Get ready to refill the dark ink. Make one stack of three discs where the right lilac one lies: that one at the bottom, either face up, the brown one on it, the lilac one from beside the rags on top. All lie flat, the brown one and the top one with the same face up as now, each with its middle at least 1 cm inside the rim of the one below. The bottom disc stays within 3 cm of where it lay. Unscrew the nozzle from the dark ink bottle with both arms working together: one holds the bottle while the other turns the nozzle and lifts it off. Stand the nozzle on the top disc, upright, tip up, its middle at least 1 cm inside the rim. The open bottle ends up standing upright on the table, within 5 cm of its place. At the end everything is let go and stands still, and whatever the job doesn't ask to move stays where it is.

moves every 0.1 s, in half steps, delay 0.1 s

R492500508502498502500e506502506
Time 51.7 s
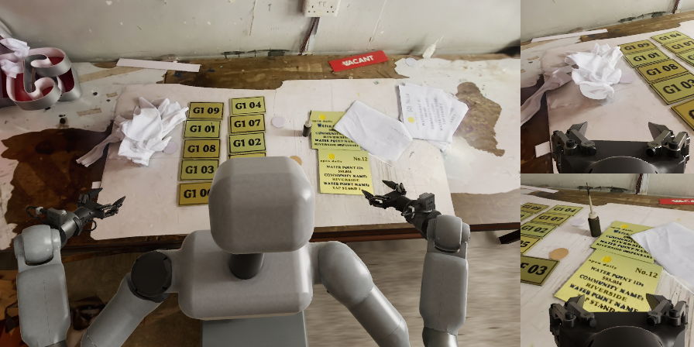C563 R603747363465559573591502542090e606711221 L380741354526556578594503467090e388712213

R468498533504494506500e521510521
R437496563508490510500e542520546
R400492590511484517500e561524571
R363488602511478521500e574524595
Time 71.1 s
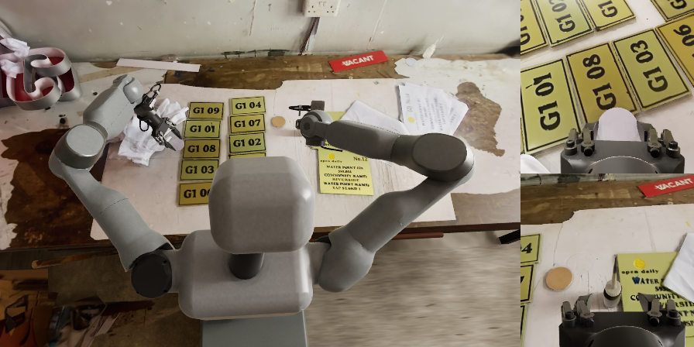C563 R553746429509579561600495492069e606643328 L422764415542590485467500406058e389664343

hold
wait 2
L510500506502498498490e502500502
L543498526504492492490e508502508
L586494548509484486490e517506517
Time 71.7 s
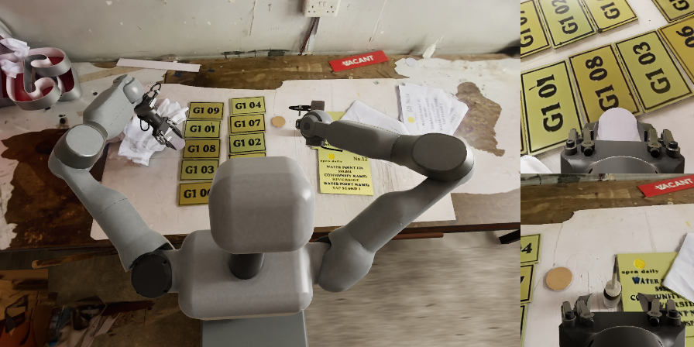C563 R553746429509579561600495492069e606643328 L426763417545589488470502405058e391664344

L631490572511478480490e527510525
L660484583511472476490e535514532
L678482590511466472490e542516536
L684478592511462472490e546518536
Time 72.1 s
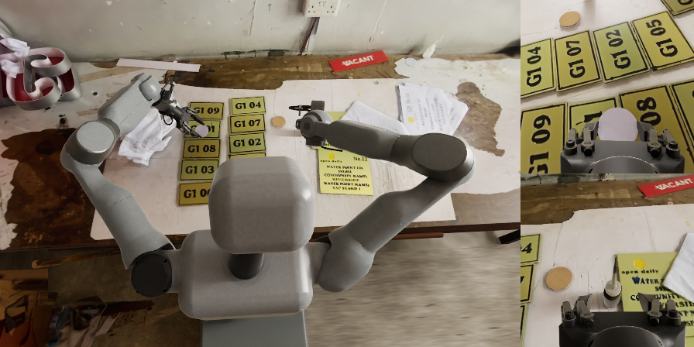C563 R553746429509579561600495492069e606643328 L456759435560580508493515401058e397666349

L684484582505460474490e550524538
L681488570501458476490e554528539
L666498556495458480490e556530537
L651508535491460486490e556532535
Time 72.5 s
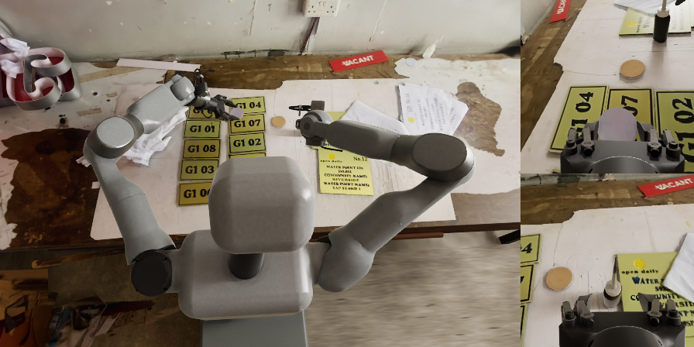C563 R553746429509579561600495492069e606643328 L491756452566569531528515405058e407671356

L633520516486464491490e555532531
L616528497484468495490e553530526
L599532482484472499490e549528522
L581534470484478503490e541526518
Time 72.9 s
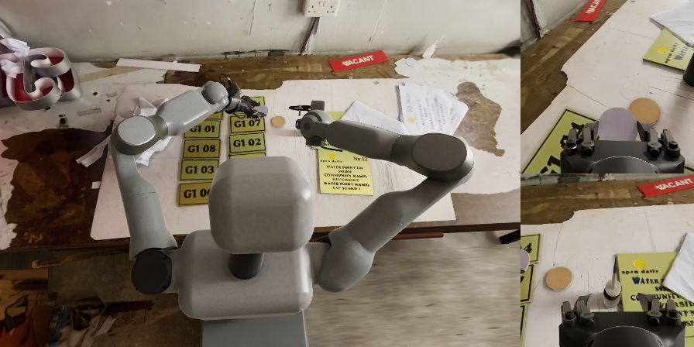C563 R553746429509579561600495492069e606643328 L513761455559570540552505415058e417676361

L566530465484486503490e535524514
L547524470488492503490e528518509
L527516483494494502490e516512505
L514508491e506506502
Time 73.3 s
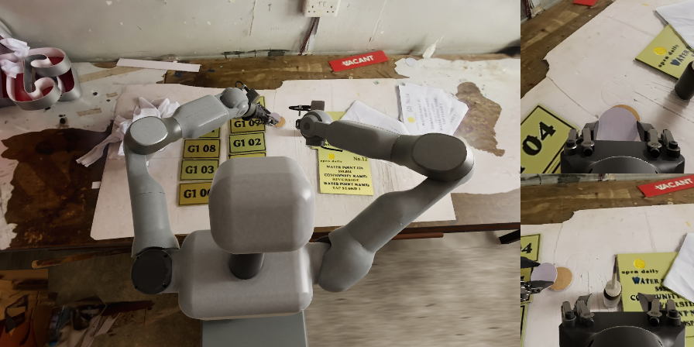C563 R553746429509579561600495492069e606643328 L522765450553575539559500419058e422680363

L506504494
L504502496
L504502496
L504502496
L504502496
L502502496
hold
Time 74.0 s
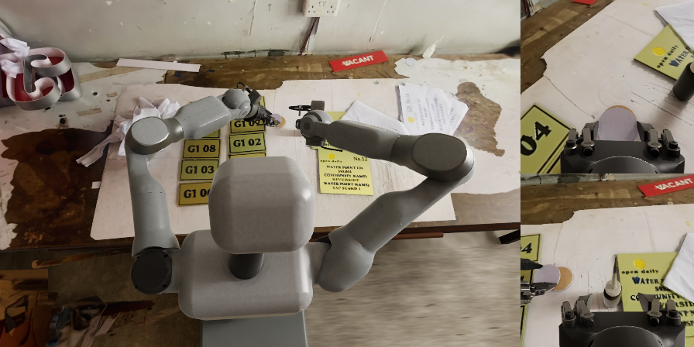C563 R553746429509579561600495492069e606643328 L523765449553575539559500419058e423680363

hold
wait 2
L508506506
L518512511
L521516515
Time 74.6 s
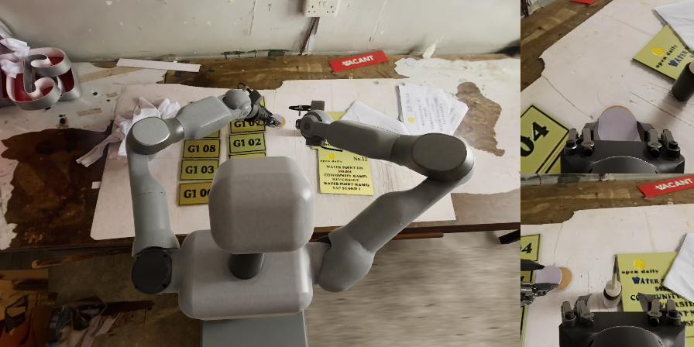C563 R553746429509579561600495492069e606643328 L525767449554575539559499419058e425681364

L519514519
L511510519e528500505
L503510512e518496503
L494508510
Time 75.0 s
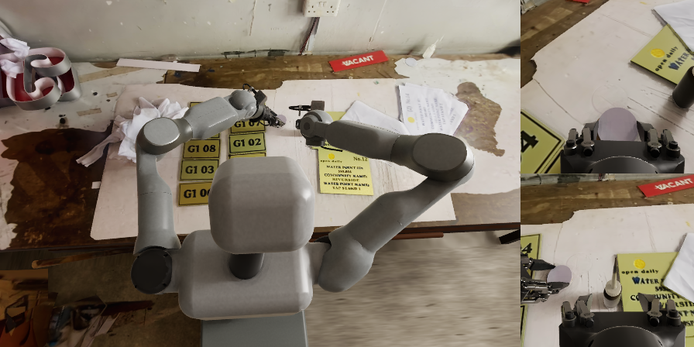C563 R553746429509579561600495492069e606643328 L529769451554575538559499419058e429683365

L494504508
L494504504
L496504504500500502514
L496504502500500502512
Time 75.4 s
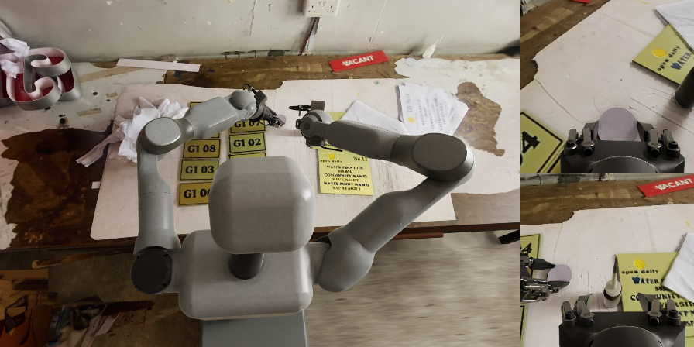C563 R553746429509579561600495492069e606643328 L528770451554575539559499419059e430682365

L496502504500500502510
L496500504
L498490504
L498482502
